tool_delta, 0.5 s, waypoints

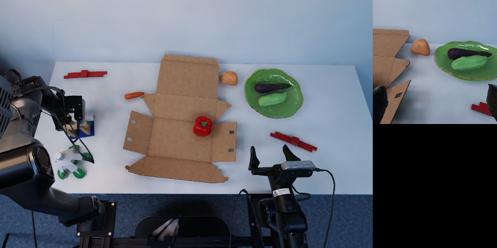R 284 697 186, -5 25 97, 100 0 5, 100. L -407 748 316, -2 100 5, -15 -5 99, 36. Camera 863, 2 93 36, 100 -2 0

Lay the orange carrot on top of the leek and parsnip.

R500500500500500500500 L374594506494489488513
